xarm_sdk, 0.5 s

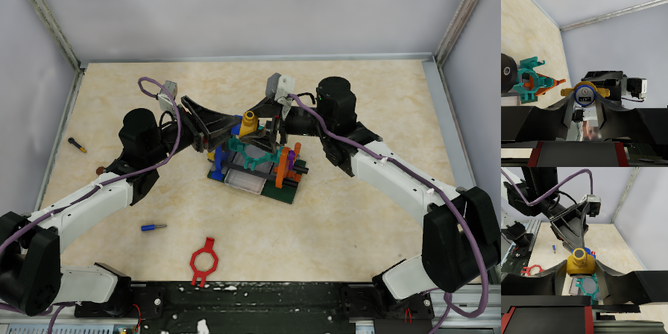R 310 3 275, 18 98 -8, 98 -17 12, 56. L 317 34 272, 59 -80 -4, -14 -15 98, 42. Camera -167 -35 953, 49 4 -87, 1 -100 -4
right.set_servo_cartesian([310.1, 2.7, 274.6, 124.5, -81.5, 135.6])
right.set_gripper_position(551)
left.set_servo_cartesian([316.7, 34.3, 272.4, 92.2, -11.8, 36.0])
left.set_gripper_position(413)

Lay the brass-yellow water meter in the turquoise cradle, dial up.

right.set_servo_cartesian([309.0, 2.4, 273.9, 127.3, -81.3, 133.1])
right.set_gripper_position(735)
left.set_servo_cartesian([315.4, 33.7, 272.5, 92.2, -11.8, 35.5])
left.set_gripper_position(0)
